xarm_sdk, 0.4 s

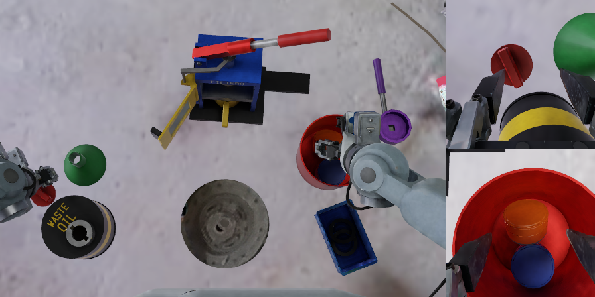R 375 -227 129, 35 4 -94, 0 -100 -4, 75. L 291 431 89, 14 6 -99, 51 -86 2, 54. Camera 127 26 1329, 19 0 -98, 0 -100 0
right.set_servo_cartesian([374.8, -226.6, 128.8, -177.6, -20.5, -0.8])
right.set_gripper_position(628)
left.set_servo_cartesian([291.3, 430.8, 89.3, 178.7, -8.7, 30.9])
left.set_gripper_position(455)

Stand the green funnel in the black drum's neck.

right.set_servo_cartesian([370.9, -224.9, 136.3, -177.6, -20.2, -0.6])
right.set_gripper_position(629)
left.set_servo_cartesian([310.5, 407.1, 105.1, 178.1, -11.4, 2.1])
left.set_gripper_position(463)
